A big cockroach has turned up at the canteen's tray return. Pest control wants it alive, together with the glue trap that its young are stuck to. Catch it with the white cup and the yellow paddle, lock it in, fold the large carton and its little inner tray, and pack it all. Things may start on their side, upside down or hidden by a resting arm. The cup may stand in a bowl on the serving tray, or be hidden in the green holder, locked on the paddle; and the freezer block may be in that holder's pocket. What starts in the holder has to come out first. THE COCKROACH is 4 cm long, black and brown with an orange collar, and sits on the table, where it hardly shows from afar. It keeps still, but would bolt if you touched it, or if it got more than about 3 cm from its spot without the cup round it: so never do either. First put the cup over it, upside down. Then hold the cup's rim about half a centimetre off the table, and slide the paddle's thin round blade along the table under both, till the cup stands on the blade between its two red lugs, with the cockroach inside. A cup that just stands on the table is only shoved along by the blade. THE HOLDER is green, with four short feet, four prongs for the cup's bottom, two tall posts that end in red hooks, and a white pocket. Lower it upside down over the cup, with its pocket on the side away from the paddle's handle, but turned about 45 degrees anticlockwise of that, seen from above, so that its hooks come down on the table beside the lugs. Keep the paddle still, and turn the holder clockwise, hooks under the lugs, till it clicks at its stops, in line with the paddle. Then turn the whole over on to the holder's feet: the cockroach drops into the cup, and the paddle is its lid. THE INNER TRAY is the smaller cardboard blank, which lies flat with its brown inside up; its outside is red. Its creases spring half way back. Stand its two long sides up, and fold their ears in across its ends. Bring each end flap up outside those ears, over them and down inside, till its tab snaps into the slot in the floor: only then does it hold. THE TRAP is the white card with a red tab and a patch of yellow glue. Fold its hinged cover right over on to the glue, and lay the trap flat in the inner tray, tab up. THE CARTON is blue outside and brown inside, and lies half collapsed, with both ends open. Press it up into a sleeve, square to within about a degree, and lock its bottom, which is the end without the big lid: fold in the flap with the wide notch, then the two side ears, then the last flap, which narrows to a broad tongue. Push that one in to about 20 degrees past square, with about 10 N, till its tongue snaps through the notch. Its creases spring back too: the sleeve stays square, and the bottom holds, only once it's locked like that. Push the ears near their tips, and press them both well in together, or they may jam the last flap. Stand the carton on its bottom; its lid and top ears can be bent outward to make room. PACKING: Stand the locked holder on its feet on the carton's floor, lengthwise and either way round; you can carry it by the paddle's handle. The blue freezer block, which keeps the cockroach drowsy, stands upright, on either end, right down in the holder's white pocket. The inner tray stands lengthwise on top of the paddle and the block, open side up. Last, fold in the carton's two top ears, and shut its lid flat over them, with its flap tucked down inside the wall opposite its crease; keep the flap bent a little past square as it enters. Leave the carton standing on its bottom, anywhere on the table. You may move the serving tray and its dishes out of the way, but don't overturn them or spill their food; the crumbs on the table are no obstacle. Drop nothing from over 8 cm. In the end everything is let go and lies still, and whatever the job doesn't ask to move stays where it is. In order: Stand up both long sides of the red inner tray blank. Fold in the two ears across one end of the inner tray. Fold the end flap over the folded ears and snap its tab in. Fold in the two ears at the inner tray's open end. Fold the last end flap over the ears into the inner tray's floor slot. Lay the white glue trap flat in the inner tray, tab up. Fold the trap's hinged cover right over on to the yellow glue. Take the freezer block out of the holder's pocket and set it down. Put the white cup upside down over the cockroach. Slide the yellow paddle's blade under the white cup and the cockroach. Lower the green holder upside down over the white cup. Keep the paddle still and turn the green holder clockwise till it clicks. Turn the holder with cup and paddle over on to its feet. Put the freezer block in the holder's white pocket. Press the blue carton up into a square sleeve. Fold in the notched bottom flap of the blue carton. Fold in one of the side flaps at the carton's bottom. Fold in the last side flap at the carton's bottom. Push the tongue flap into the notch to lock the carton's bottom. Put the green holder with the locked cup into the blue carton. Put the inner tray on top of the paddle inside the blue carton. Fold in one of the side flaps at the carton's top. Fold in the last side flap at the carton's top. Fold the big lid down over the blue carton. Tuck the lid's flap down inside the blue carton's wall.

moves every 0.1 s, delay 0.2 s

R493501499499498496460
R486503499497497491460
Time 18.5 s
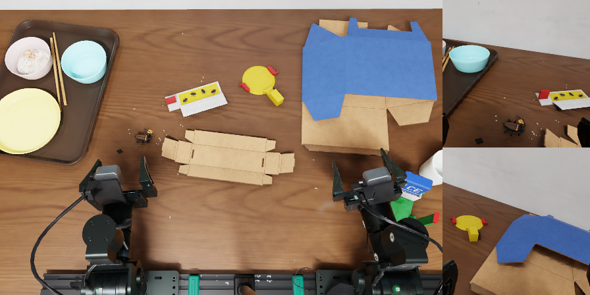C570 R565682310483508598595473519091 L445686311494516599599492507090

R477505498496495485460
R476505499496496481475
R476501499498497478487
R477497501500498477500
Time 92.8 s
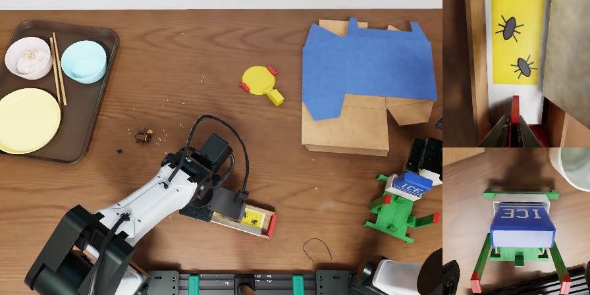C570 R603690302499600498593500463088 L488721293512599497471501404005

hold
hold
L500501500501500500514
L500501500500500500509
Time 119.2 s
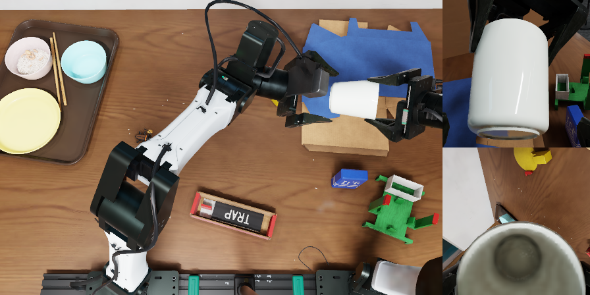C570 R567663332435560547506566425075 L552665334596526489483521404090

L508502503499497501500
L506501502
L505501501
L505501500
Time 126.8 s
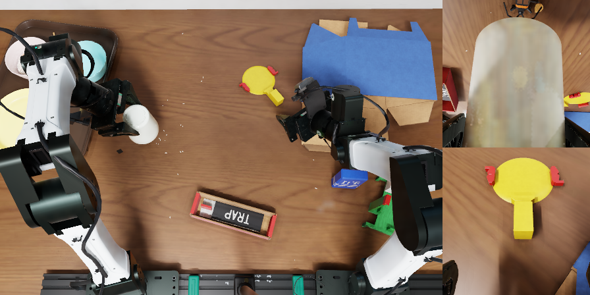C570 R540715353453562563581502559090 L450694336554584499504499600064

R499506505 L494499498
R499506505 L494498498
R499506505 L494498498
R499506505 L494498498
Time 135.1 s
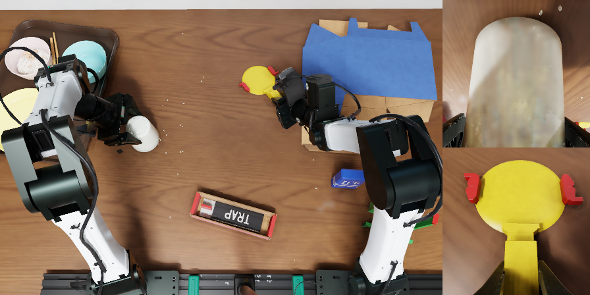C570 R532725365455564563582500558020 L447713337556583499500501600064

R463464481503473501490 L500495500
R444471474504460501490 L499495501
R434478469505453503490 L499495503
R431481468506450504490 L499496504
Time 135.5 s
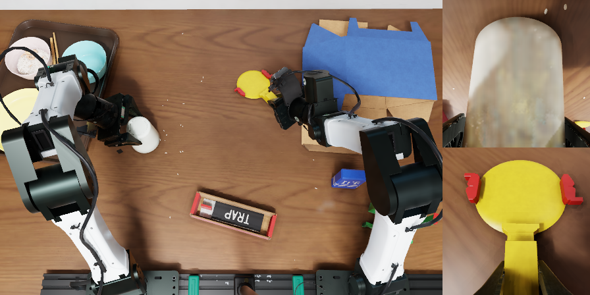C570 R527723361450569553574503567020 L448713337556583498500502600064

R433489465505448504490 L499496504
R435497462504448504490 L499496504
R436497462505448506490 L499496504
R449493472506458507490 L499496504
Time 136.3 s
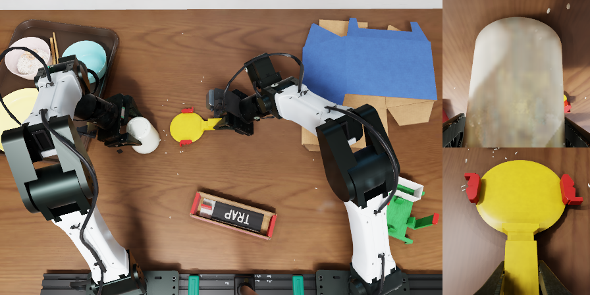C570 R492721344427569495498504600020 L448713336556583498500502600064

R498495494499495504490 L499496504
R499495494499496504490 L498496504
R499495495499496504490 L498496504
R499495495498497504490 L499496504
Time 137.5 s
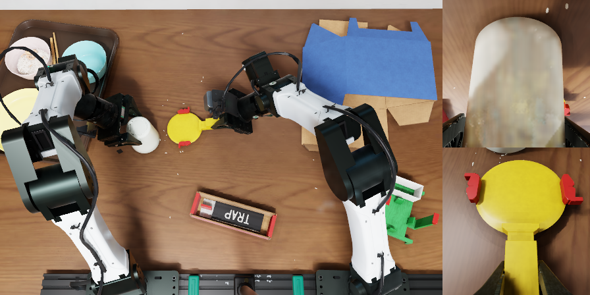C570 R491721344426568494493501600020 L448713337556583498500502600064

R499495496499497504490 L498497503
R499495496499497504490 L498497503
R499496495499497504490 L499497503
R499495495499497504490 L499497503
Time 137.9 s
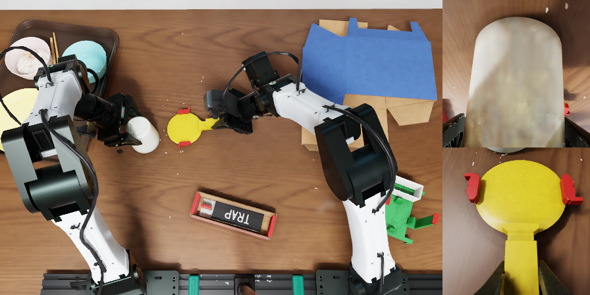C570 R491721344427568494492501600020 L448713337556583498500502600064

R499496495498497504490 L499497503
R499495495498497504490 L498497503
R499495495499497504490 L498497503
R499495496499498504490 L499497503
R499495495499498504490 L499497502
R499496495499497503490 L499497502
R500496494498497503490 L499497502
R500496494498497503490 L499497502
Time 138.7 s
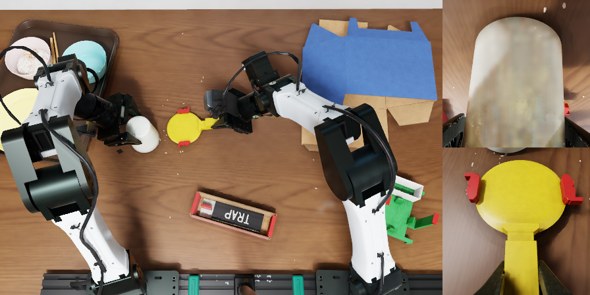C570 R491721344426567494492501600020 L448713337556583499500502600064

R498496490497496504490 L498497502
R497497487497494506490 L499498502
R496500486497494505490 L499497502
R495504486497494504490 L498496502501501501490
R496505487497495503490 L498496502
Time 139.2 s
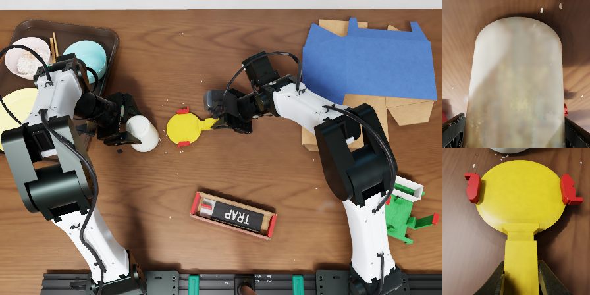C570 R490720344426567493491501600020 L447712337556583499500501600064

R496503488497496503490 L499498501
R497502493498498502490 L500500500
R498504497499499500490 L501502499500500500490
R498504497
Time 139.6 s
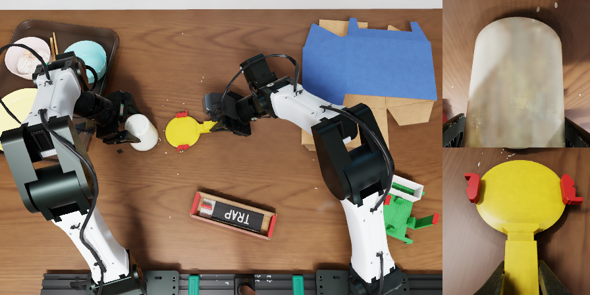C570 R489722343426567491490501599020 L447712338555583499500501600064

R499503497 L500501499
R499500498
R498497498
R498497498 L501501499
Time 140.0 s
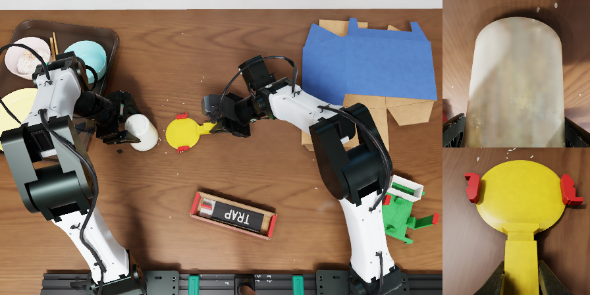C570 R489724343427568491490502599020 L447712338555583499500501600064

R498497498 L501501499
R498497498
R498497498
R499498498
R499498497 L500501499
R499498497 L500501498
R499498497 L500501498
R499498497 L501501498
R499498497 L501501498
R499498497 L501501498
R500499498 L501501498
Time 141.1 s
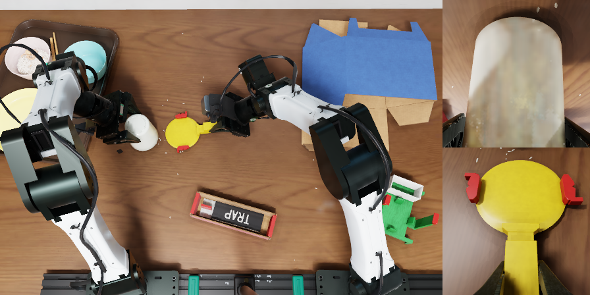C570 R489723343427567491490501599020 L447712338555583499500501600064

L501501498
L500501498
L500501498
hold
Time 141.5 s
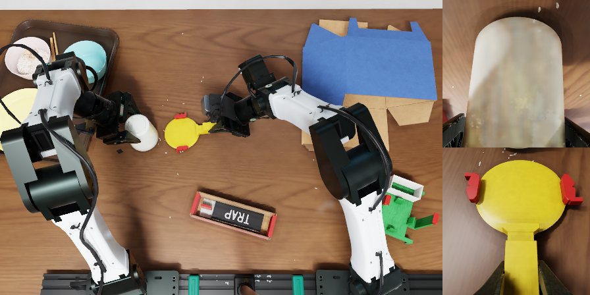C570 R489723342426566490489502599020 L447712337555583499500501600064

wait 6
R500503501
R500505502501501499490
R499508501500501498490
R498510500
R498515497499501497490
R499519494498501496490
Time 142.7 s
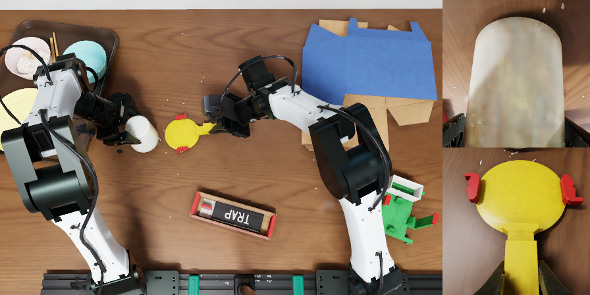C570 R489724342426567490489503599020 L447712337556583498500502600064

R491515496499502497490
R484511499500502497490
R480511498499503496490
R479510499499503496490
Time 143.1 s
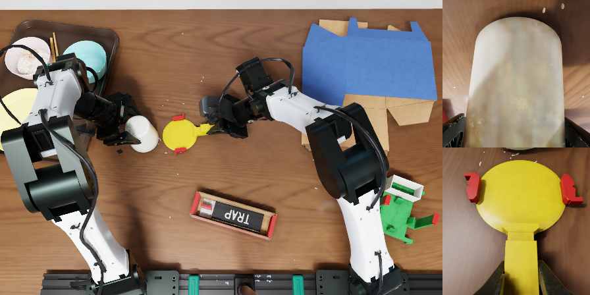C570 R486725341425566489487502599020 L447712337556583498500502600064

R480510501499504496490
R482510502500504496490
R483510502500504496490
R483510502499504495490
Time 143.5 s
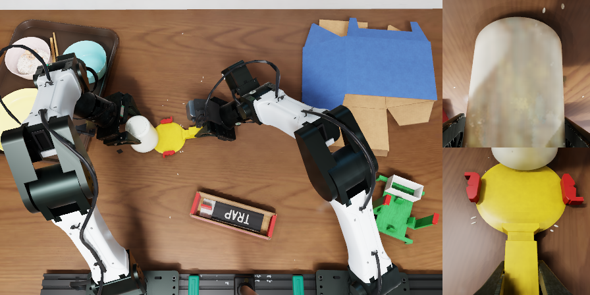C570 R478725340425565489486502599020 L447712337556583498500502600064

R484509502499505495490
R485509502499505496490
R486509501499504496490
R486509502499504497490
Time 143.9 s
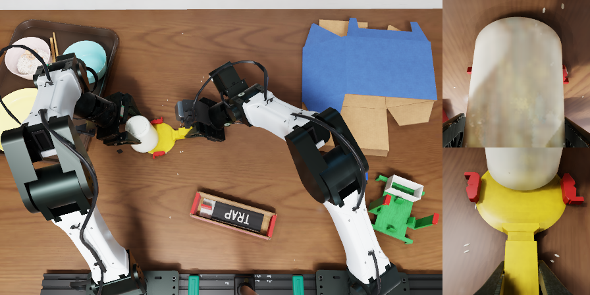C570 R472725339426566488486502599020 L447712337556583498500502600064

R486508502500504497490
R486507501500504497490
R485507502500503497490
R485507502500503497490
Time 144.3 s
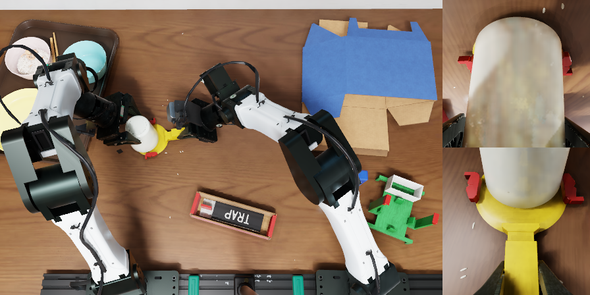C570 R468725339426566488487502599020 L447712337555583498500502600064

R490507502500503497490
R496506502500503497490
R499506502500503497490
R499506502500503497490
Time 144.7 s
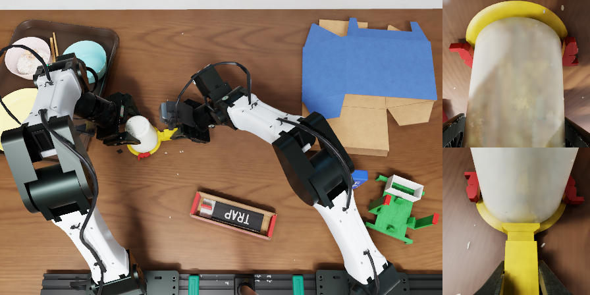C570 R464725339425566488486502599020 L447712337555583498500502600064

R498506502500503497490
R499506502500503497490
R499506502500503497490
R499506502500503497490
R499506502500503497490
R499506502500503497490
R499506502500503497490
R499506502500503497490
R499506502500503498490
R500506501
R500506501
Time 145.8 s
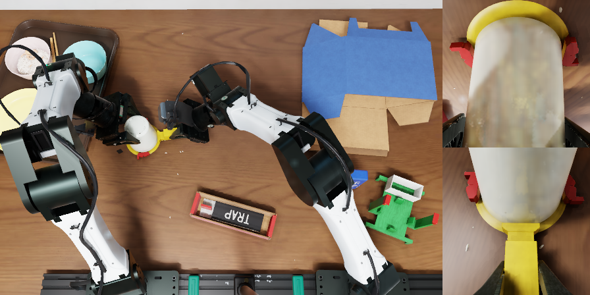C570 R464725339426566489487502599020 L447712337555583499500502600064

R501506501
R501506501
R501506501
R501506501
R500506500
R501506500
R501506500
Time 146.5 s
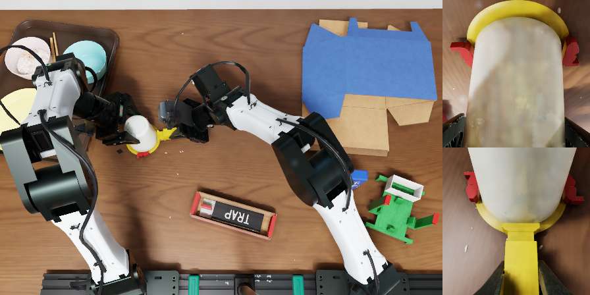C570 R464725339426566489488502599020 L447712337555584499500501600064

R502507500499501498540 L500503498499500500525
R504508500498502498540 L499507497499500500525
R505506500498502498540 L497506497499500501517
R508504502498501499533 L494505497
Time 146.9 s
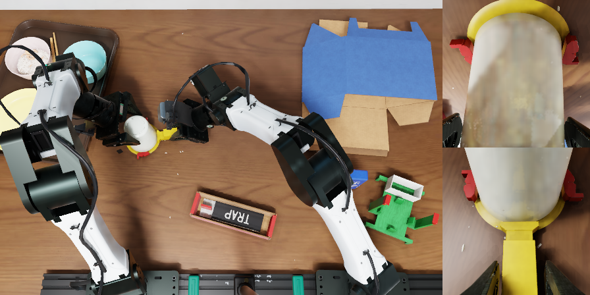C570 R464726339427567490489502599044 L447712337556583499500501600079

R508505502499501499526 L487495500500500504500
R508505502499501499510 L482486503501500504500
R519497502 L475474504502500504500
R530489502498501499500 L468467506503500505500
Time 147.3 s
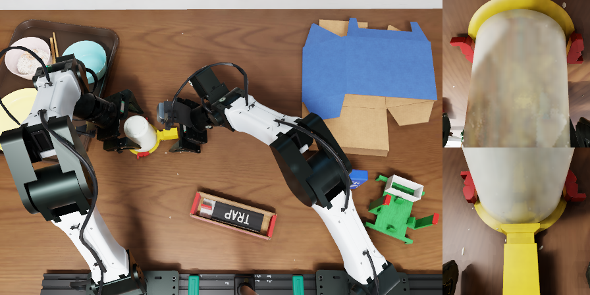C570 R463726339427567490490503599090 L448711336557582498500503600088

R541479501 L470473505503500505500
R550468503498502500500 L475481504504501505500
R561465500496510497500 L482491501502502505500
R567464494494517495500 L485496500501501505500
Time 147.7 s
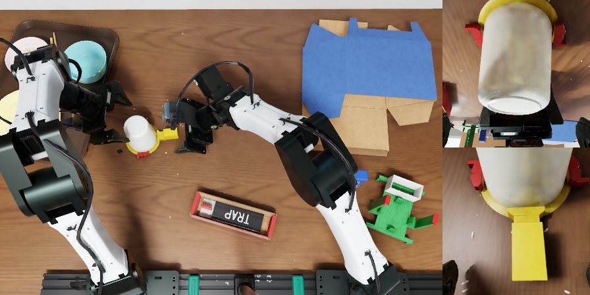C570 R469725338429569489492507599090 L442702338557582500499501600088

R570462487491523493500 L486499501501501505500
R572464485489527492500 L487500500500501505500
R574470484487529491500 L487500500500500505500
R575474483486530490500 L487500500500500505500
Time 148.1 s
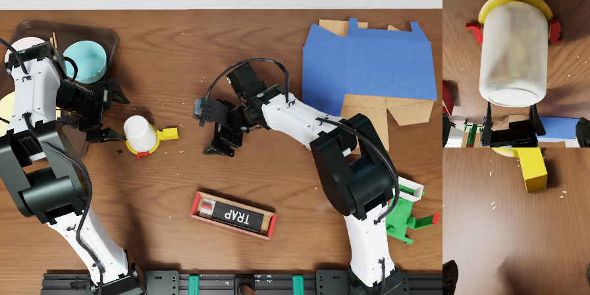C570 R490719335434575494511518598090 L442701338557582500500500600088

R575476482486530490500 L487500500500500505500
R574476482487530490500 L487500500500500505500
R573477482487530490500 L487500500500500505500
R572479481487530489500 L487501500500500505500
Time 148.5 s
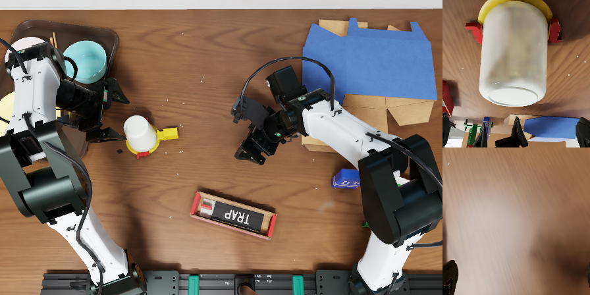C570 R513713328445584499544530585090 L442700338557582500500500600088

R572480480487530489500 L488501499500500504500
R572481479488529489500 L492501499499500503500
R571479482489529489500 L494501499
R571477484490529489500 L495501500
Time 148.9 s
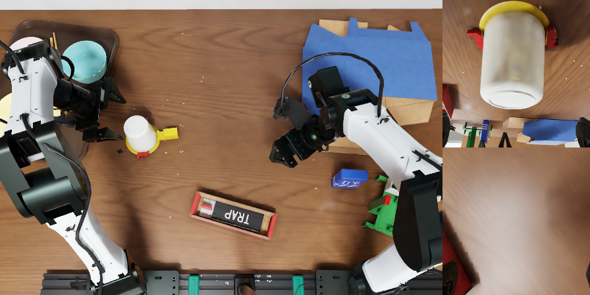C570 R536707322458591498573535559090 L440700338555583501500500600088

R571477484490528488500 L496502500
R571475487492528488500 L496502500
R571480487492527487500 L496502500
R571485484490527487500 L496502500
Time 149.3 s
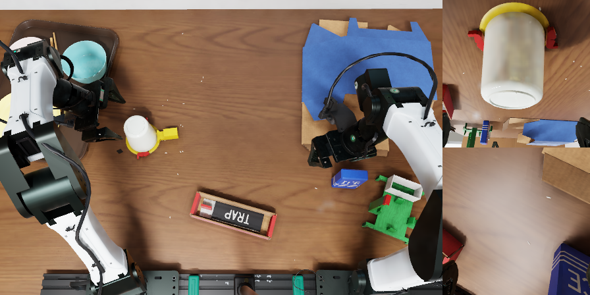C570 R558703315470595492592531525090 L439700338555583501500500600088

R571493481488527487500 L496502500
R572500481487527487500 L497502499
R572510479486527487500 L497502499
R571513478486527486500 L498502499
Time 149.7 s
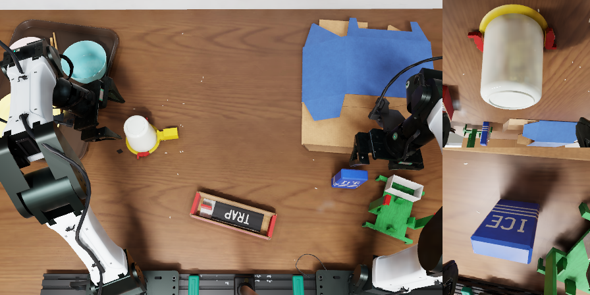C570 R581700310480597485598519491090 L439700338554584501500499600088

R553509485490519489500 L502504499499501499500
R536504493494511491500 L506506498498501498500
R519498498498504495500 L506506498
R511496498500502497500 L505506498
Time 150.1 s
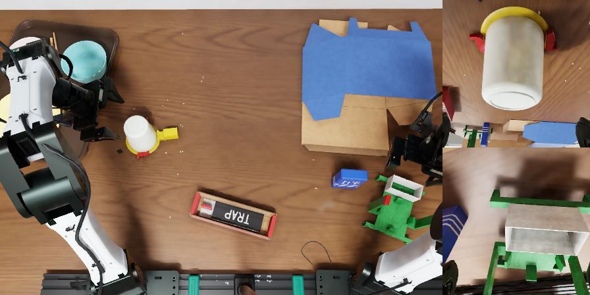C570 R600705305487596475593503464090 L438700338554584500500500600088

R507496496 L505506498
R505496496 L505506498
R504496496 L506506498
R504496496 L505506498
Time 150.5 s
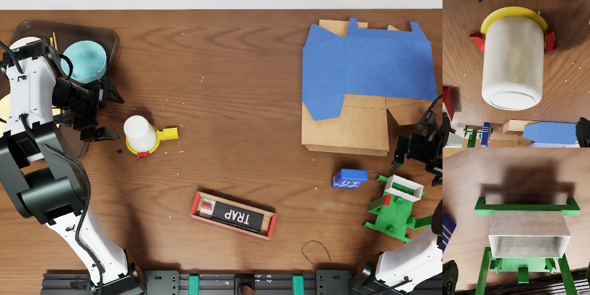C570 R603705306490596473592499462090 L438700338554584500500500600088

R504496496 L505506498
R504496496 L505506498
R504496496 L505506498
R503496497 L505506498
R501496498 L505506498
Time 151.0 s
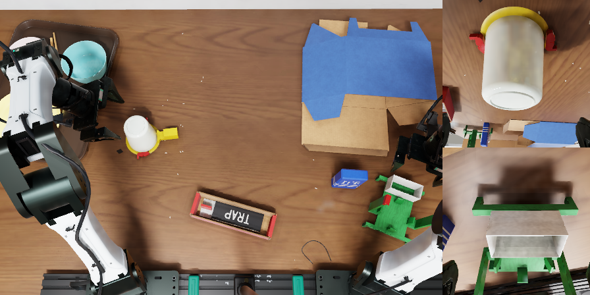C570 R604705305490596473592498461090 L438700338554584500500500600088

R499496499 L504505498
R499496499 L504504498
R499496499 L504503498
R499496499 L504503498
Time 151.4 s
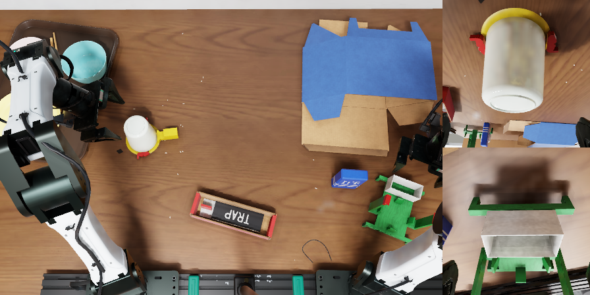C570 R604705305490596473592499460090 L438701338554584500500500600088

R499496499 L504503498
R499496500 L504503498
R499496500 L503503499
R500496500 L503502499
R500496500 L502501500
R499496500
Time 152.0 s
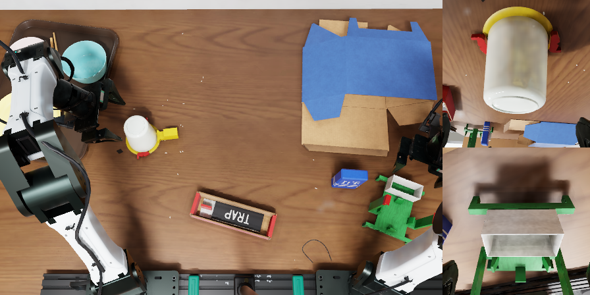C570 R604705305490596473592499461090 L439701337555584499500501600088

R499496500
R499496500
R500496500
R499496500
R500497500
R500497500
R500497500
R499497500
R497506497501500501500
R495515492
R494524488
R493529487
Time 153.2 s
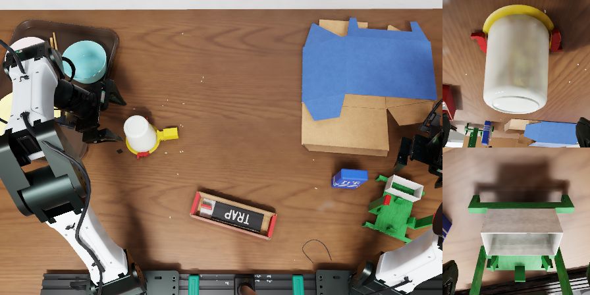C570 R604706304490596474592499461090 L439701337555583499500502600088

R495527490
R495526491
R497519494
R497515494499500501500
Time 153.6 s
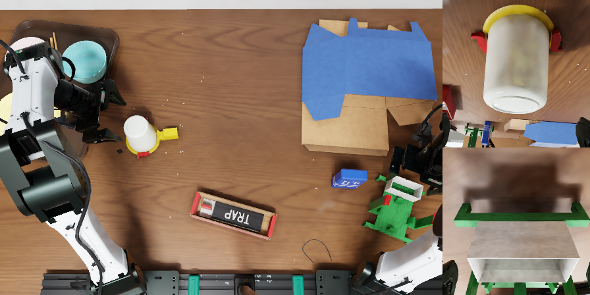C570 R603714302490596474592499461090 L439701337555583499500502600088

R497512495
R496510494
R496508494498500502500
R496508494
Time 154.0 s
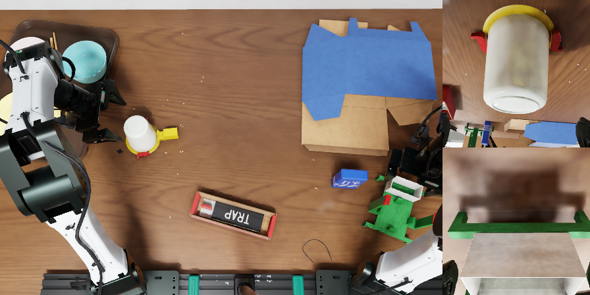C570 R603716302491597476592499461090 L439701337555583499500502600088

R497508494
R497508495
R497508495
R496508495
R496508495
R496508495
R497507495
R497507495
R497506496
R497506496
R498506496
